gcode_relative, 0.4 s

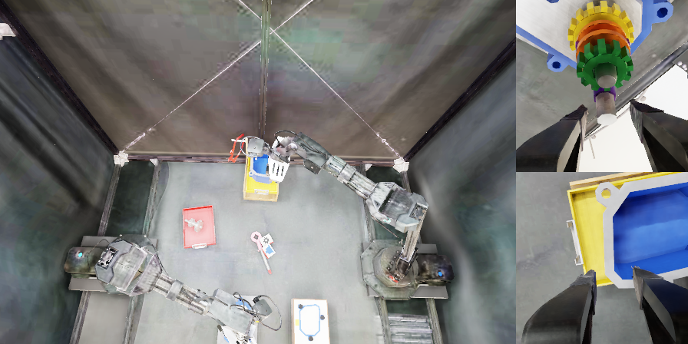R 285 -24 219, 6 35 -94, 99 -17 1, 24. L -219 88 102, -17 20 -96, -77 -63 0, 29. Camera -167 16 1135, 44 0 -90, 2 -100 1

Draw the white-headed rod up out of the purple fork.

T1 G91 G1 X0.0 Y0.0 Z0.0 A0.0 B0.0 C0.0 S23.8
T2 G91 G1 X0.9 Y0.0 Z-0.5 A0.0 B0.0 C0.0 S28.1
